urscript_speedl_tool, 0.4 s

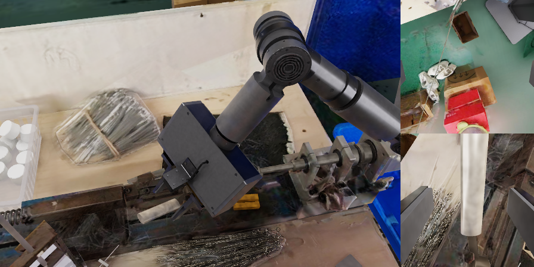R -51 553 314, -52 84 -16, -58 -21 79, 47. L -304 320 70, 9 100 -4, 99 -9 -12, 80. Camera 767, 0 77 64, 100 0 0

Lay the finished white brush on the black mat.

speedl(in_tool([-0.087, 0.003, -0.022, 0.08, -0.25, 0.32]), a=5) # right
rq_move(102) # right
speedl(in_tool([0.000, 0.000, 0.000, 0.00, 0.00, 0.00]), a=5) # left
rq_move(0) # left
